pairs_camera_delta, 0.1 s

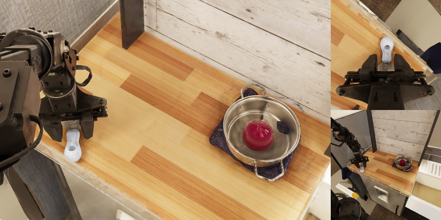R -122 22 658, 0 53 85, -99 9 -5, 28. Camera 599, 0 -53 -85

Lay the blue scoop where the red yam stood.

position x=+1 y=+6 z=+7 rotation rx=-0.8 ry=+0.0 rz=+0.0 grip=-1
